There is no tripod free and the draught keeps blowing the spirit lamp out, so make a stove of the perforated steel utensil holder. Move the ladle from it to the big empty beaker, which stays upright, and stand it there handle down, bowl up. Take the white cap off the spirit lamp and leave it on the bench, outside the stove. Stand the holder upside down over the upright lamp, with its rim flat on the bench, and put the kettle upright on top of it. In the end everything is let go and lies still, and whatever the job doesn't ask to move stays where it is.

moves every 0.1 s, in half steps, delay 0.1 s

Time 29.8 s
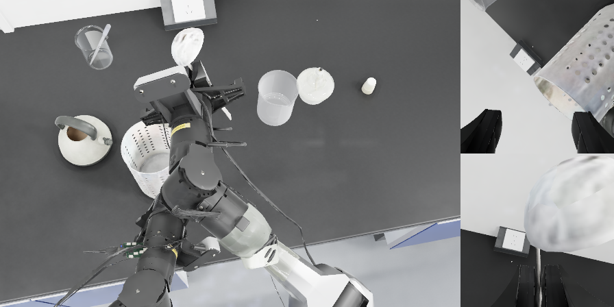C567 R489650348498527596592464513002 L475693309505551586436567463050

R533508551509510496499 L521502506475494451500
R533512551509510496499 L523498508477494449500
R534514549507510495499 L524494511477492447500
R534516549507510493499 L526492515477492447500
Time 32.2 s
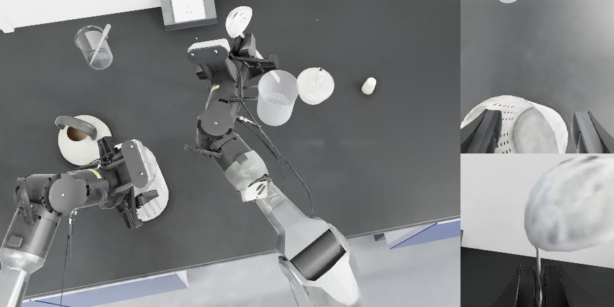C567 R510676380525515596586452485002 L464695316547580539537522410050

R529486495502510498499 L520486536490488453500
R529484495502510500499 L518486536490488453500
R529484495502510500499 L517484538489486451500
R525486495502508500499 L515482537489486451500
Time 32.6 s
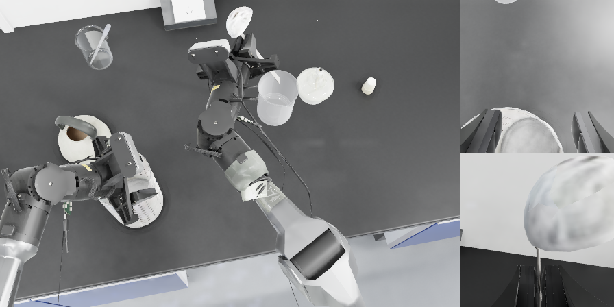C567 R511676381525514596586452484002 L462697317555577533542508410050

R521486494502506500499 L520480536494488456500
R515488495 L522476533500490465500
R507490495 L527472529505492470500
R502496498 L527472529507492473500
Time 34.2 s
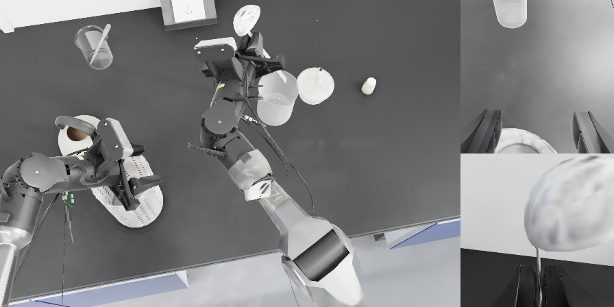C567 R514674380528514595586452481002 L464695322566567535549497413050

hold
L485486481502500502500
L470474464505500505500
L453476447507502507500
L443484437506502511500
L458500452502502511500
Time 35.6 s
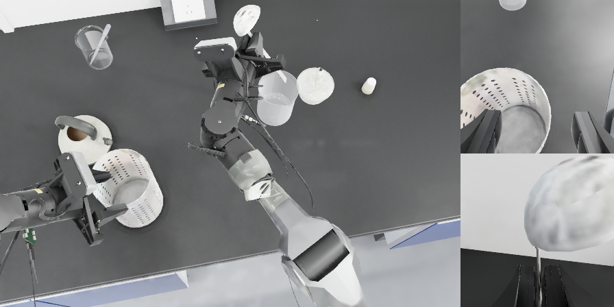C567 R514674380528514595586452481002 L450692307561569538548505412050

L487534483491504504500
L489532484491504504500
L489532482491504504500
L491530482491504504500
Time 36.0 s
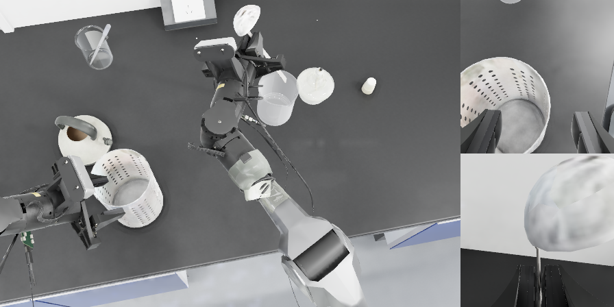C567 R514674380528514595586452481002 L449694306561570537548505412050

L492526486493504505500
L496522489493504503500
L496520489493504503500
L496520489493504503500
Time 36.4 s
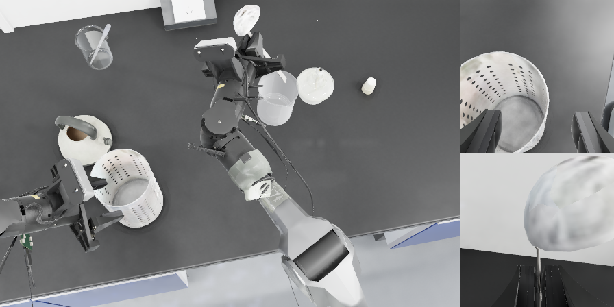C567 R514674380528514595586452481002 L448695305561571537547505412050

L498520489491502502500
L498518491493502503500
L499514496
L500510498
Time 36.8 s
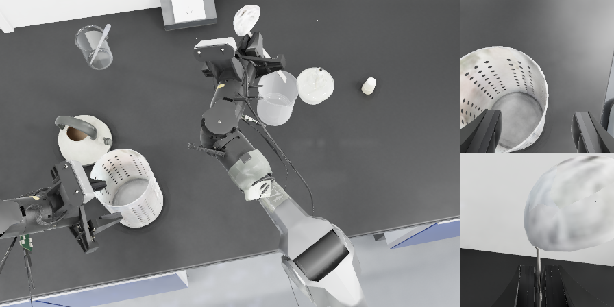C567 R514674380528514595586452481002 L448697304560572535547505412050

L500506498
L500506500
L500504500
hold
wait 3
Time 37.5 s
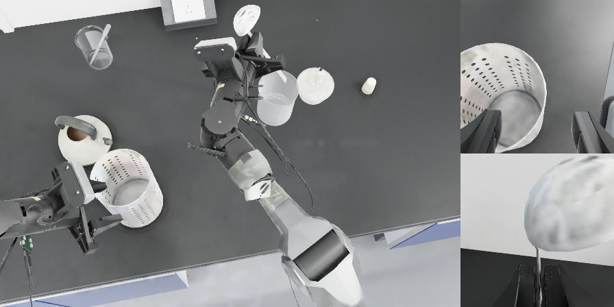C567 R514674380528514595586452481002 L448697304560572534546504412050

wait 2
R501528506498504502499 L513516506498502500500
R502556513495506503499 L526532513
R505580517493508505499 L532540516496502497500
R509596518491508502499 L534538516
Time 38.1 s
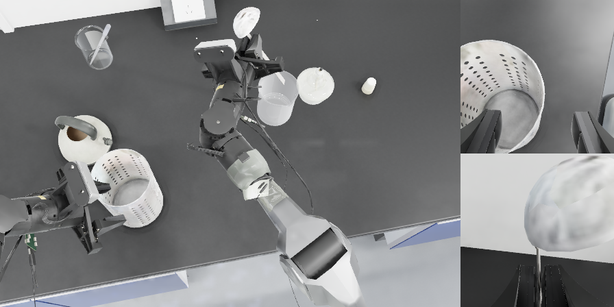C567 R513680381529515594586453481002 L450702305560574531545501411050

R515594517491510502499 L531530518
R523590517491512502499 L533526520
R528584513494512501499 L533524520
R529576509494514499499 L531522520
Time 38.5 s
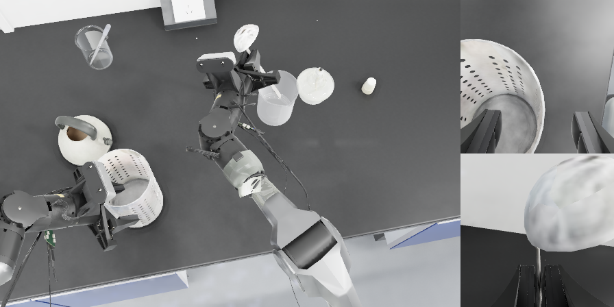C567 R514696384532521592586453481002 L454708307560574530545500411050

R526550505496512499499 L522512514
R524540502498510500499 L513502508
R524532500498510498499 L508494503
R524532500500510498499 L506492503
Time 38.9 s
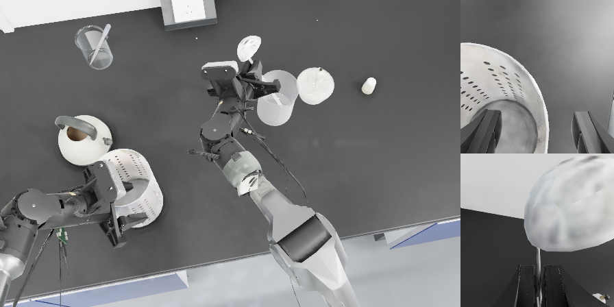C567 R516705385534523591586453480002 L456711308560574530545500411050

R524530500499510496499 L506492503
R518526499499508496499 L506490503
R514518499499508496499 L506492501
R512514500500506498499 L504494501
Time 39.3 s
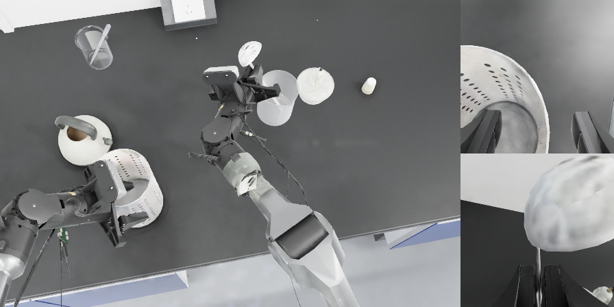C567 R516710385535524591585451480002 L457711309561573531545500411050

R510512500 L502494500
R508508499500504498499 L500494500
R506508499 L500494500
R508504499 L500496500
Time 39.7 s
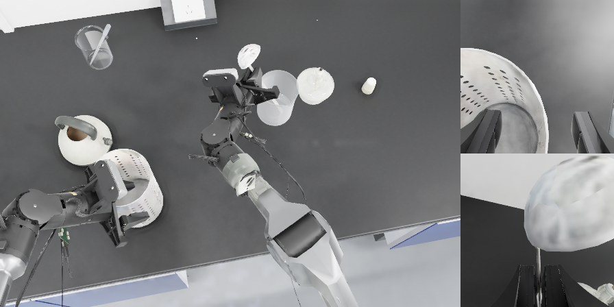C567 R516712386535523591585450480002 L457711309561573531545500411050

R509504498 L500496500
R509502498 L500496500
R507502497
R507502497
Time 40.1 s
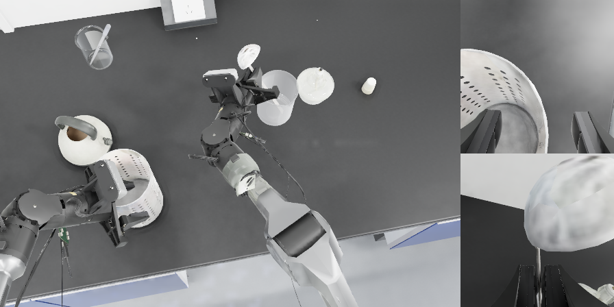C567 R516713386535523591584450480002 L457710309561573531545500411050

R509502498
R507500497
R507500497
R507500497
R504498499
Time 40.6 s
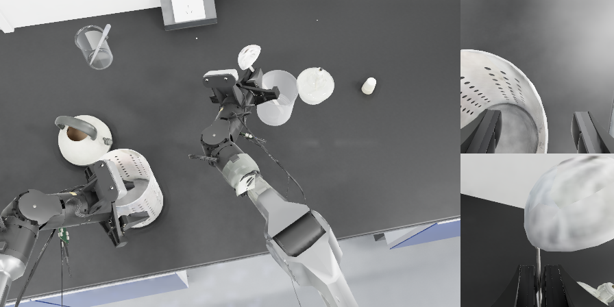C567 R517713386536523590584450480002 L457710309561573531545501411050

R504496499
R502496498
R502496498
hold
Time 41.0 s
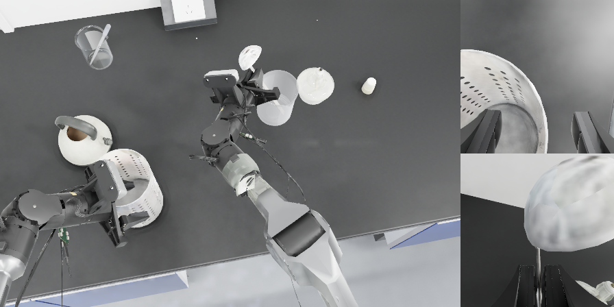C567 R517713386536523590584450479002 L457710309561573531545501411050

hold
hold
R500498500500500500540 L500500500500500500460
R500498500500500500540 L500500500500500500460
R500498500500500500531 L500500500500500500466
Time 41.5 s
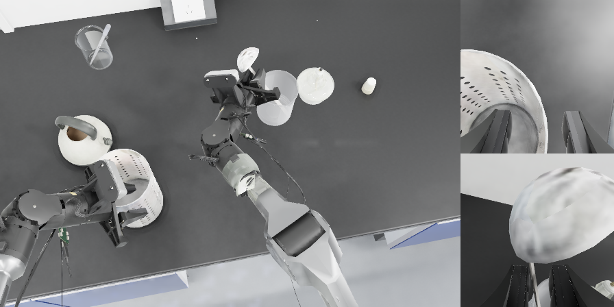C567 R517713385537523590584450479032 L457710309561573531545501411016

R498498500500500500511 L500500500500500500485
hold
hold
hold
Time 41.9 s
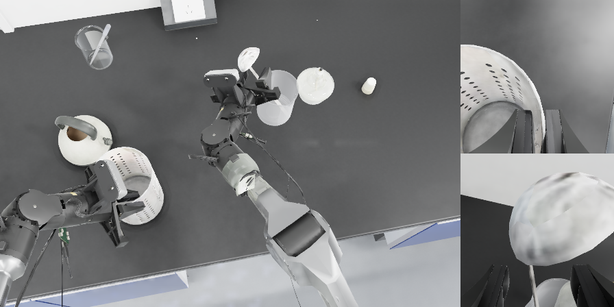C567 R517713386537523590584450478043 L457710309561573531545500411005

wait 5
R495502495493494503500
R490502488484488507500
R482504478475480512500
R476506473471472515500
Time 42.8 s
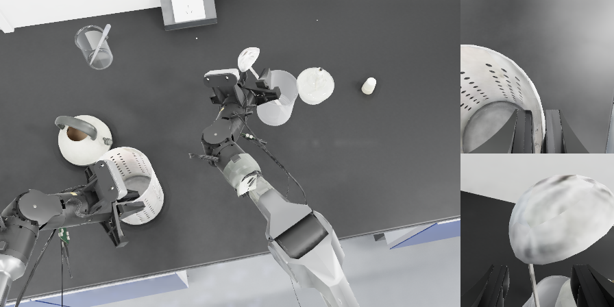C567 R516712383533530590586451485043 L457710309561573531545500411005

R473510471470468519500 L504478503498494491496
R471514470470466521500 L509458508497490485496
R474514467471464523540 L516430513493482472496
R474514465473462526540 L523406518492478464496
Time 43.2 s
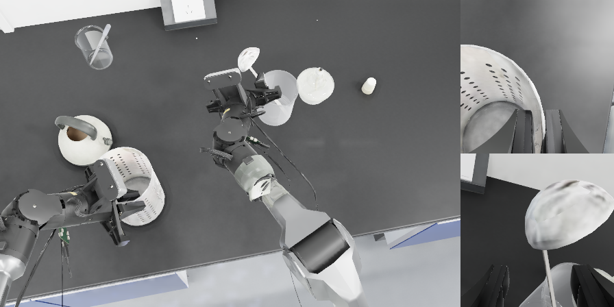C567 R512711378515546587591459506058 L458708309563571532549495413005

R482512454476460528540 L524398523489476459496
R486508443478458531521 L526400523487478459496
R492514431484458534508 L526412525485480461496
R495518426489460537500 L526424527483482460496
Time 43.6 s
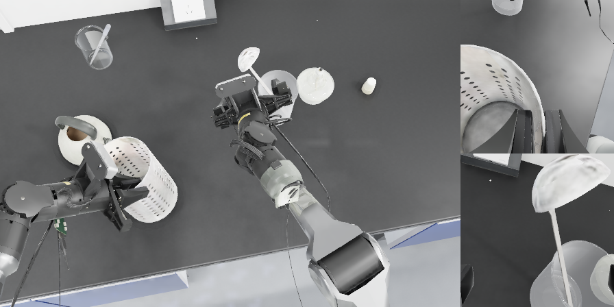C567 R514710367494558581592472527097 L462696313571561535558478421005

R492518444494470531500 L520446522485486469496
R493524448502474531500 L518452524487488471496
R495532448506474532500 L518452526487488471496
R498538445510474536500 L520448526487488469496
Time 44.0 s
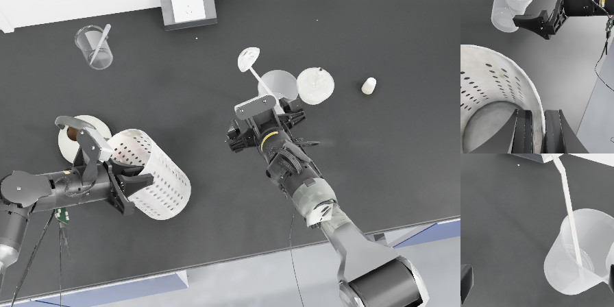C567 R518714356478560577590481540097 L465691317576554536560463429005

R500546445510474534500 L519446528485488469496
R506546448512476533500 L521446528486488467496
R509542453514478533500 L521446528486488467496
R508532455516472535500 L524444533483488462496
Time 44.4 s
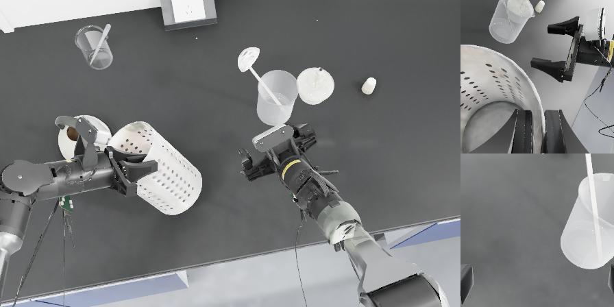C567 R523723345464557574585487552097 L467688322580548537559449438005

R506524456517464540500 L526442537479488460496
R498500469514460543500 L527442542476488455496
R490484478512458547500 L527440540474488454496
R485470491507458548500 L527440540474490453496
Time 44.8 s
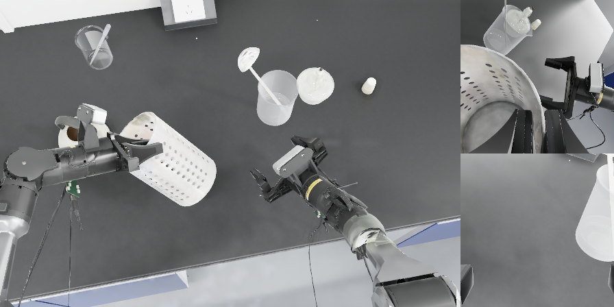C567 R526725338443547568572488568097 L469687330584538539554431452005

R484458499505460552500 L528438538476492453496
R482444507504460545500 L528434536476494453496
R484438509503458539500 L526432533477496451496
R488446508499460528500 L525432531475498451496
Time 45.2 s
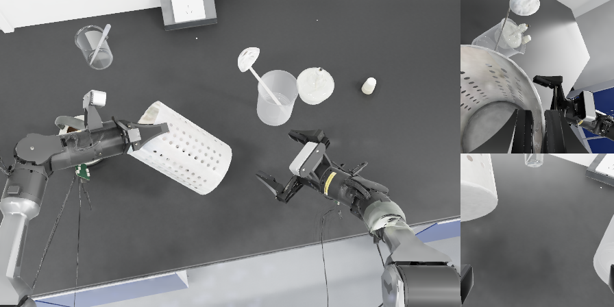C567 R526719339425538553554490583097 L472686340587528540542415469005

R491458504496464520500 L523432529475498451496
R490474500492478521500 L522428524475500451496
R488484498489490526500 L520426522475502449496
R486490497488498530500 L517416517477504447496
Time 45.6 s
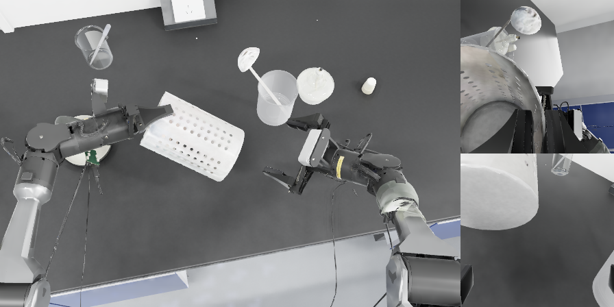C567 R527715340419542542539485591097 L473687348589517542524404486005

R486490501488502532500 L514408513480504445496
R485488503488502532500 L510418512477506447496
R485490503488502534500 L508428514477508449496
R487484504490502531500 L504452513477508459496
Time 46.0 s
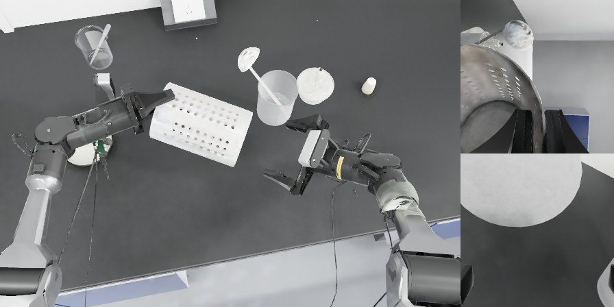C567 R527716339418541540538489592097 L474687356590504543503400502005

R489478504495504526500 L503466507480508466496
R491476504498504520500 L502466500485506473496
R495482503499504514500 L501450494490506476496
R498492502499502508500 L499434492496506477496
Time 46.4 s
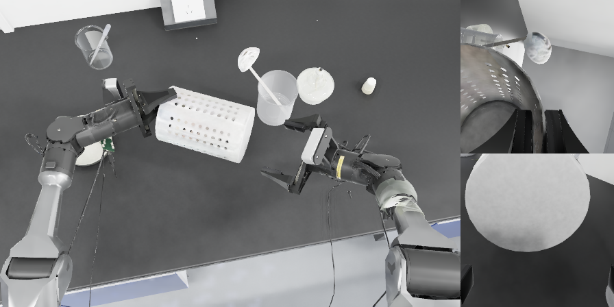C567 R525714340415533540541494591097 L474698360590504543496402517005

L500424490500504478496
L500422488500504478496
L501422486502504480496
L501420486502504478496
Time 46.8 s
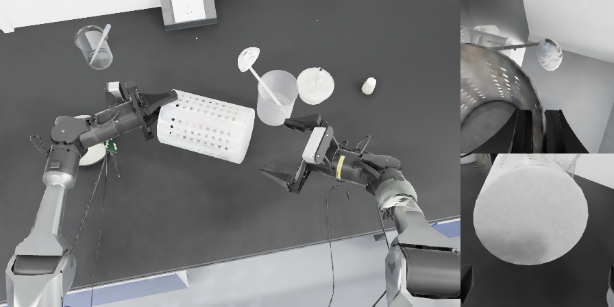C567 R525714340414532541541495591097 L474702362590504544494402521005

L500418488502504478496
L500416488502506478496
L500416488502506478496
L501410484504506480496
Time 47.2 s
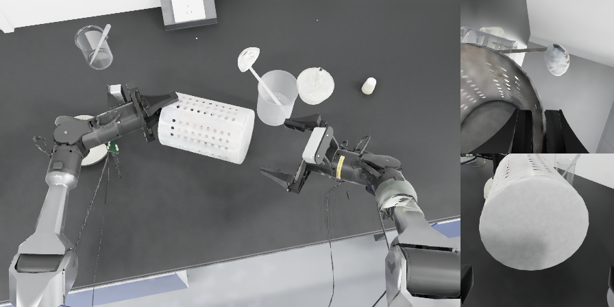C567 R525714340414532541541495591097 L474705363590504544492403524005

L502406480506506481496
L502402480507506483496
L502402480507506483496
L502402480507506483496
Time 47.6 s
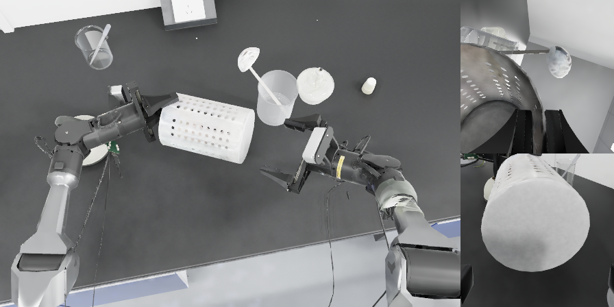C567 R525714340414532541541495591097 L474705363590504544492404525005

L502404478509506483496
L502412480509506483496
L501424484507504485496
L499446492503502486496
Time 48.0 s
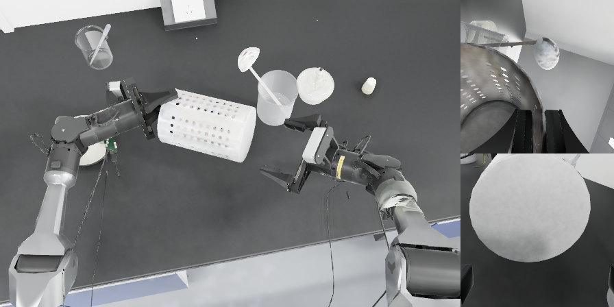C567 R525714340414532541541495591097 L474697361591501542491403523005

L496468499501500486496
L495482503500498488496
L497484504500498488496
L497484504500498488496
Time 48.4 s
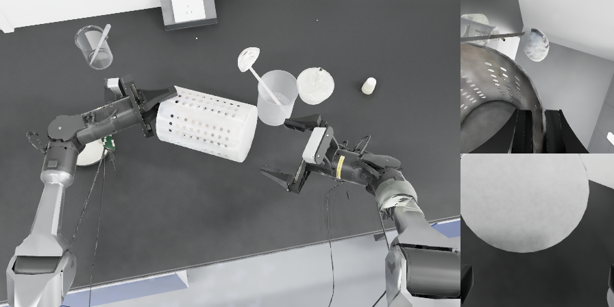C567 R525714340414532541541495591097 L474695360591501541491403522005

L497482504500498488496
L497480504498498487496
L497478504498498487496
L497478504499498486496
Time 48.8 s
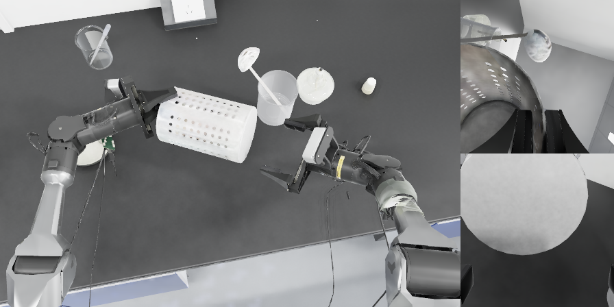C567 R525714340414532541541495591097 L474696360591501541491403522005

L497478504501498486496
L497476504501498486496
L498472502501498486496
L500472502501500486496
L500472500501500486496
